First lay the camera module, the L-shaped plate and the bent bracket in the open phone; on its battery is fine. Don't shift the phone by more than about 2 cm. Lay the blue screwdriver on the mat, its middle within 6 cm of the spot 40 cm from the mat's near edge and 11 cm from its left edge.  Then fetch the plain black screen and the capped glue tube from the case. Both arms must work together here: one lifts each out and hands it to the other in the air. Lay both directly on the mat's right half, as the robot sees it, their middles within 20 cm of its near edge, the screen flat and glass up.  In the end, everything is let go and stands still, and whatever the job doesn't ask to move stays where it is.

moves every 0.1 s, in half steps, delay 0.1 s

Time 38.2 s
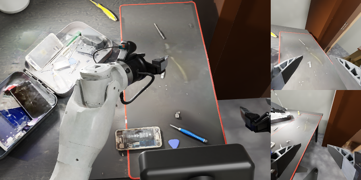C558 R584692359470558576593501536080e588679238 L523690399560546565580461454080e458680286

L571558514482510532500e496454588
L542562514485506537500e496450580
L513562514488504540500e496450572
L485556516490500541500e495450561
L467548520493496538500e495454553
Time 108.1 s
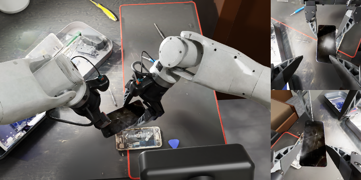C558 R498706358449582473453500588071e593641329 L475698357529594519553501415078e409601294

R516502501 L480502517500488500500
R521502500 L479502521500486500500
R521502500 L479500521500484500500e503492503
R520504502 L478500519500484500500e503490503
R516504501 L480502517500488500500
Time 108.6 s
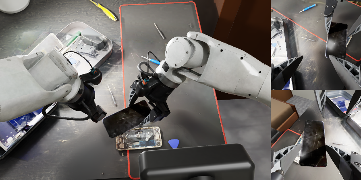C558 R502707358449582473452499588071e596641328 L471698361527594523562501422078e409601294

R521504500500502500490 L482502518500488500500
R525502499 L480502519500488500500
R529504502 L480502519500488500500
R527504501500502500490 L480502519500486500500
R527504499 L480502519498486499500
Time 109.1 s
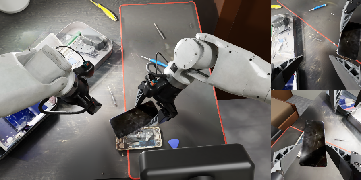C558 R508708358449582474453500589071e600641326 L466698367524593527572502430078e409601295

R523502500 L483502516498488499500e506490508
R525502501500504500490 L482502518500488500500e506490508
R527504501 L480502519502486501500
R529504500498504499490 L479502521500484500500
R529504500498506499490 L480504519500486500500
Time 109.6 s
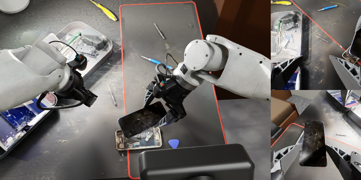C558 R514709358449582475456500590071e605641323 L461698372521593529580501440078e410600296

R529504500e522508481 L479502521500486500500
R523504500e515508485 L488502513500490500500
R521506498500504500490 L488504513500490500500
R526504497500506500490 L485506515501486498500
R531504501500506500490 L482506518500484500500
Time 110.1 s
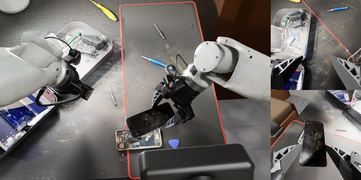C558 R520709358448582477459500591071e610641320 L456699377517593532586502449078e411601297

R533504501500506500490 L485506516500484500500e507496510
R531504501500506500490 L485506516500486500500
R531504501500508500490 L482506513500486500500
R531504501500508500490 L484508514500484500500
R532504499498508499490 L486508513500484500500
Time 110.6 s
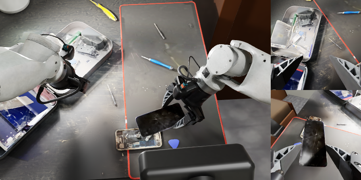C558 R528710358447582480464499593071e615640316 L452700381513593535592502462078e412601299

R532504499500510500490 L488508513500486500500
R531504501500510500490 L488508513501486498500
R534506499498508499490 L488508511501484498500
R531506501500508500490 L487508509500484500500
R529504500500510500490 L489508509500484500500
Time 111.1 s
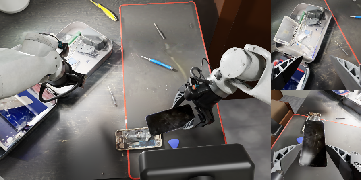C558 R535711358445582484471499596071e620639311 L449701385508593537597502475078e413602301

R532504499500510500490 L490508512500484500500
R527504499500508500490 L491506510500486500500
R527504499498508499490e514504479 L491506508502486501500
R527502499499508502490e515504477 L491508508502484499500
R532508497498510499490 L492510506501482498500
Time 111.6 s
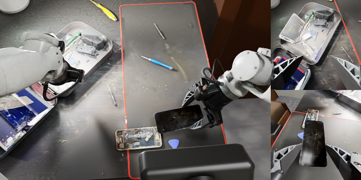C558 R542712359444582489479499598071e624638306 L446703387503592539599502489078e414603303

R532508497498510499490 L490510507500482500500
R521504500500506500490 L496506507500488500500
R521504498500506500490 L494506507500486500500
R523504498500506500490 L491508508501478498500
R527506499500508500490 L491510508501478498500
